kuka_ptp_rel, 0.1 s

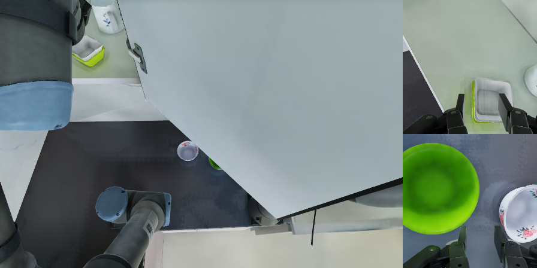R joints -37 -75 -146 -35 101 -129, 277 -74 97, 0 32 -95, -4 95 32, 33. L joints -95 -57 -73 -105 117 -61, 234 267 687, 55 41 -73, 79 -53 31, 40. Camera -152 4 975, 49 -3 -87, -3 -100 2

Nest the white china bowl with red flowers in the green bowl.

R: PTP_REL {A1 1.75, A2 -1.04, A3 -0.24, A4 2.43, A5 -0.77, A6 3.52}
R: GRIP(34.0)
